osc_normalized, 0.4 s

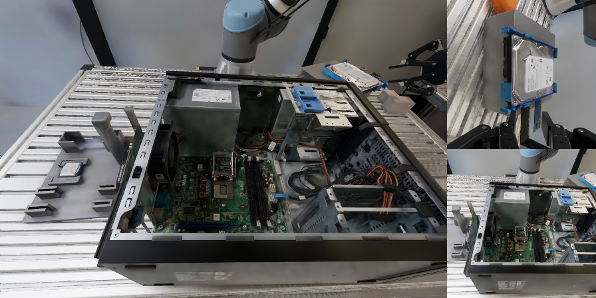R 451 -152 132, -34 75 -58, -24 52 82, 36. Camera -107 -668 385, 9 65 -75, 100 -5 7

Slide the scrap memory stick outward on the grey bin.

[0.096, 0.269, 0.016, -0.646, -0.290, 0.000, 0.19]
